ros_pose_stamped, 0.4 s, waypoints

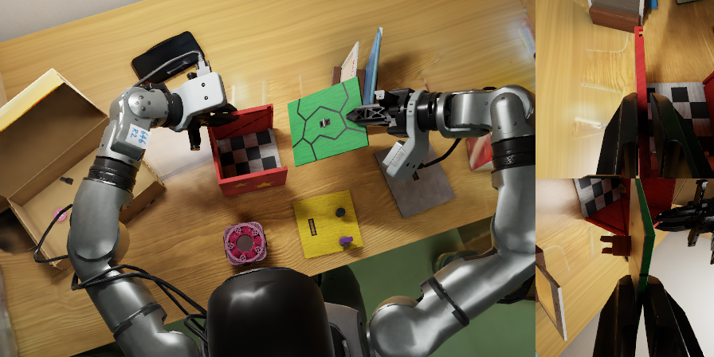R 307 -152 214, 25 73 -63, 4 64 76, 4. L 367 29 135, 5 -77 -64, -100 -6 -1, 7. Camera 97 10 942, 19 -3 -98, -15 -99 0
right_pose: {position: {x: 0.3072, y: -0.1521, z: 0.2143}, orientation: {x: 0.074, y: 0.900, z: 0.415, w: 0.107}}
right_gripper: {position: 0.0040}
left_pose: {position: {x: 0.3667, y: 0.0286, z: 0.1345}, orientation: {x: 0.657, y: -0.622, z: 0.312, w: 0.290}}
left_gripper: {position: 0.0070}

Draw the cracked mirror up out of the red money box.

right_pose: {position: {x: 0.3023, y: -0.1552, z: 0.2157}, orientation: {x: 0.118, y: 0.880, z: 0.450, w: 0.098}}
right_gripper: {position: 0.0000}
left_pose: {position: {x: 0.3654, y: 0.0305, z: 0.1287}, orientation: {x: 0.659, y: -0.625, z: 0.305, w: 0.286}}
left_gripper: {position: 0.0000}
